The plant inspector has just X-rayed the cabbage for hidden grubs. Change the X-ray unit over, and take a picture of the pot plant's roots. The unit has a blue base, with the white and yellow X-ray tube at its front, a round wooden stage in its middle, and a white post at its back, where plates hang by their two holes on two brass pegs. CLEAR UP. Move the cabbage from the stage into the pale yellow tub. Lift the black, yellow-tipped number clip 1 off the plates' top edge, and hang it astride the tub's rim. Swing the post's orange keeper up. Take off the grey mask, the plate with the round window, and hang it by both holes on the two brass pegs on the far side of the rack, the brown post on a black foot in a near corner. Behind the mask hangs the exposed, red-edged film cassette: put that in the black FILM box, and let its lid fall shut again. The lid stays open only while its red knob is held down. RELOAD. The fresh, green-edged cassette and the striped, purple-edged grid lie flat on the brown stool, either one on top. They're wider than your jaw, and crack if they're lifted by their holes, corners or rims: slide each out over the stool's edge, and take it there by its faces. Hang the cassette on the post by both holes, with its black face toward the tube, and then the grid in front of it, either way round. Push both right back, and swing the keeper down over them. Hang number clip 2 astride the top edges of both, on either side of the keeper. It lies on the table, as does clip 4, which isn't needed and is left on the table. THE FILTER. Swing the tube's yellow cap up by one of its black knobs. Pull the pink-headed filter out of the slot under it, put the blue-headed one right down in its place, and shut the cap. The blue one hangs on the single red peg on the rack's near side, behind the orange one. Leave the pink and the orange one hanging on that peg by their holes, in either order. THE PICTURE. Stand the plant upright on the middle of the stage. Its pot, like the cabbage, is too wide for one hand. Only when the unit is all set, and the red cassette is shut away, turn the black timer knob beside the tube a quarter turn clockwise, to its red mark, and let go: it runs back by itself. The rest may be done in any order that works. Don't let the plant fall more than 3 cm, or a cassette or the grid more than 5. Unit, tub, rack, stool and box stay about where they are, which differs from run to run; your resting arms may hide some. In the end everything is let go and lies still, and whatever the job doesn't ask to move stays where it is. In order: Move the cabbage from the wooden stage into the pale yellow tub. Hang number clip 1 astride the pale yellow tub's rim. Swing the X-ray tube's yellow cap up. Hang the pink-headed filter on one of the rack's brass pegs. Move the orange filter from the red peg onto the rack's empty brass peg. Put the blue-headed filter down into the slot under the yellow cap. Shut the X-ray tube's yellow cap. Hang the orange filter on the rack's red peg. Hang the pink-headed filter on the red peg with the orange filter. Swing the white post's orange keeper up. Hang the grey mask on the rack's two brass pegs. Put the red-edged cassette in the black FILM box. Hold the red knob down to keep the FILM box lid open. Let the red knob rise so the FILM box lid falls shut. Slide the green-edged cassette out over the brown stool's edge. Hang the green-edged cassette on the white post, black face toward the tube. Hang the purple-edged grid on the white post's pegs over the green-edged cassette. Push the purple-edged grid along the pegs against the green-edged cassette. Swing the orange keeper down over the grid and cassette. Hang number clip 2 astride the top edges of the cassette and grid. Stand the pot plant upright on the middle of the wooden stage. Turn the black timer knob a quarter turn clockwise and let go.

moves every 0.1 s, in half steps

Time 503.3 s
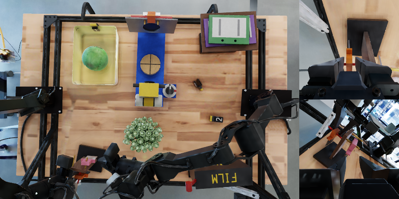C588 R452654193408540503480447582024 L425664176527596489519506598019

L494476503
L493470504
L493470504
L494472503
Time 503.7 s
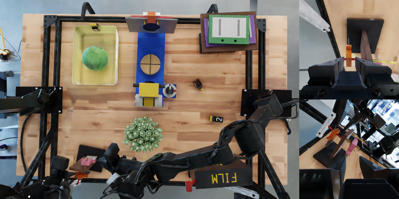C588 R452654193408540503480447582024 L424659177527596489520505598019

L497472506501498501500
L503474511
L505474511504496502500
L505474511504496502500
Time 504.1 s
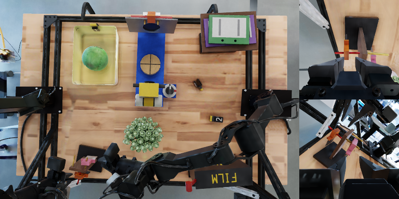C588 R452654193408540503480447582024 L424653178527596491518504598019

L504472513504496502500
L505474514504496502500
L503482509
L507490510
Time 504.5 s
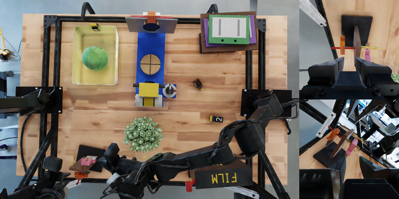C588 R452654193408540503480447582024 L425649181526596494516502599019

L511496517500496500500
L511498520501494499500
L509500519501494499500
L508500517
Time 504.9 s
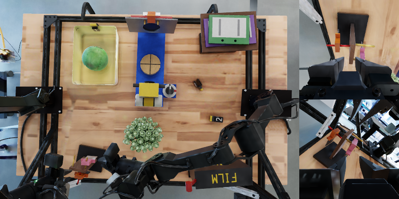C588 R452654193408540503480447582024 L427648184527596495513501599019

L509498516500496500500
L508498512
L507500510500496500500
L505500511
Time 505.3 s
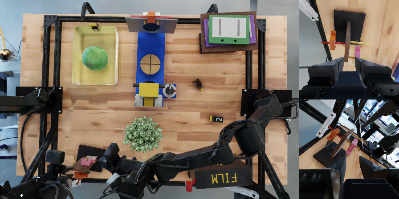C588 R452654193408540503480447582024 L428648187527596496510501599019

L505498511
L504500510503498500500
L504500507
L503500506499498499500
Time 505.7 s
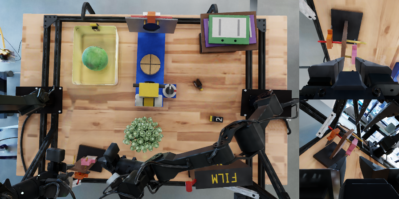C588 R452654193408540503480447582024 L429648188527596497509501600019

L504502504
L503504506
L504504507499498499500
L504502507
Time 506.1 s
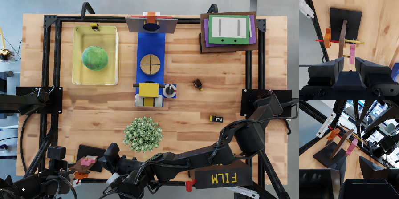C588 R452654193408540503480447582024 L430648190528596496508502600019

L506502506497498497500
L506502506
L504504507497498497500
L504504507
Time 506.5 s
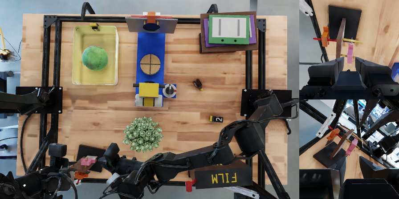C588 R452654193408540503480447582024 L431649191530595495507503600019

L503504506
L501502504
hold
hold
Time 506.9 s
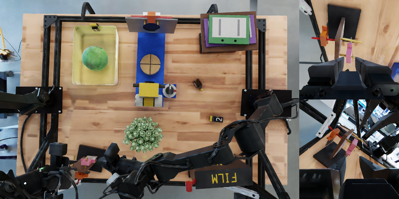C588 R452654193408540503480447582024 L431649192530595495506504600019

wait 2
L504508499
L506516497
L506518497
L504516499500500497500
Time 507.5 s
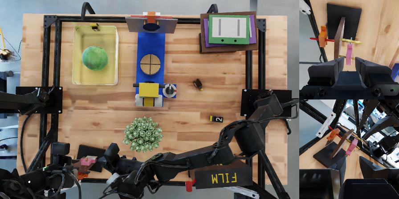C588 R452654193408540503480447582024 L432652191530595494506504600019

L504514499
L503510500
L504508499
L503510500
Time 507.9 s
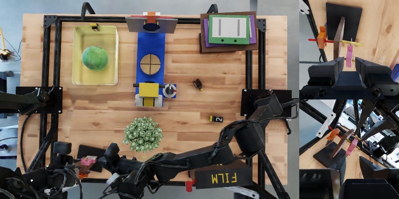C588 R452654193408540503480447582024 L433653191531595494507504600019

L503510500
L503510500
L503510497
L503508500
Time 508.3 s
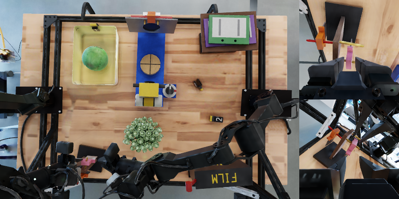C588 R452654193408540503480447582024 L433655191531595494506504600019

L503508500
L501506499
L501506499
L503508500
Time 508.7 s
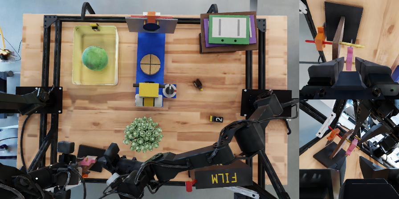C588 R452654193408540503480447582024 L434656191531595494507504600019

L503510500
L501510499
L503508500
L503508500
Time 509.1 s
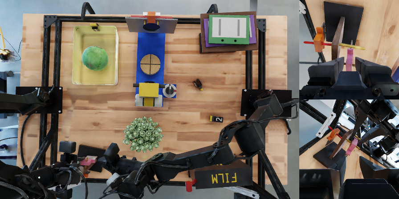C588 R452654193408540503480447582024 L434658191531595494507504600019

L501506499
L500504500500500500481
L500502500500500500481
L500500500500500500490
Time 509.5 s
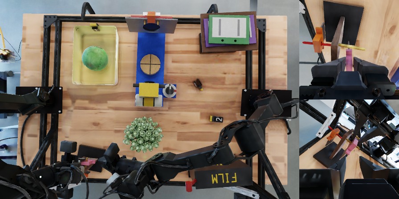C588 R452654193408540503480447582024 L434659191531595494506504600012

L500500500500500500489
L500500500500500500489
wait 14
L500498503507508499490
L501498507514518498490
L504496513517518498490
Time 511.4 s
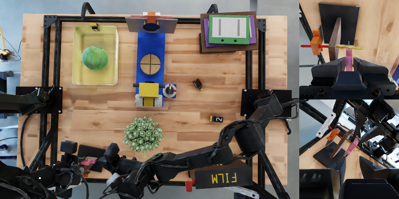C588 R452654193408540503480447582024 L434658192532595498514498599012

L504498518514516498490
L505498526507508499490
L505498528
L506498530
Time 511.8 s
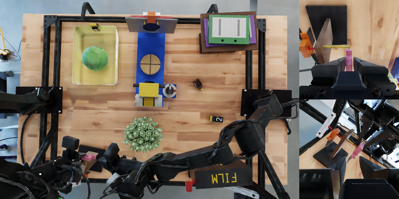C588 R452654193408540503480447582024 L435658197532595501519493598012

L505498523
L502494523501502499490
L501488524502502496490
L499488528500502494490
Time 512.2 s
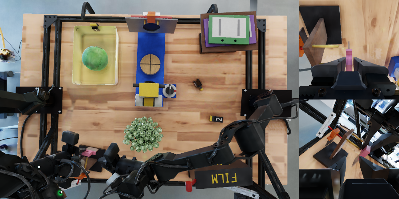C588 R452654193408540503480447582024 L436656202533594500520492598012

L499492520
L496484507499500496490
L492476500497502494490
L490470498497502491490
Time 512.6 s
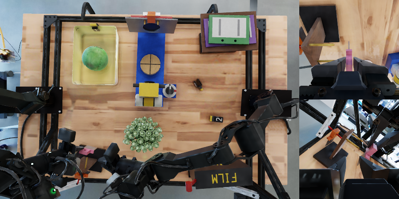C588 R452654193408540503480447582024 L435653203537593499521493597012

L492472500497502491490
L492470500497502491490
L490470501499502493490
L492474500499502493490
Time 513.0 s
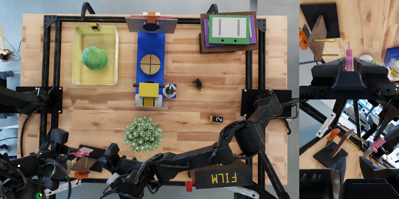C588 R452654193408540503480447582024 L433647203542591497523492597012

L493476493497500494490
L495476486
L496474482496498498490
L496476482
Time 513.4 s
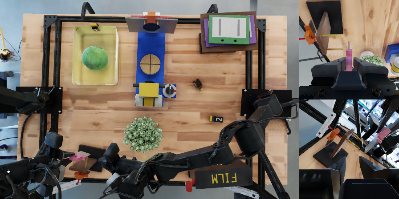C588 R452654193408540503480447582024 L432643200544590496522494597012

L495476483496500498490
L493476481
L495476483496500498490
L496482484
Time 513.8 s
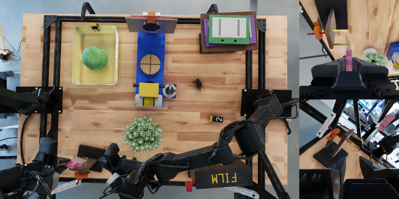C588 R452654193408540503480447582024 L431638197544589493522496597012

L498486480496498501490
L498492474
L497492470497498503490
L495492469496500504490
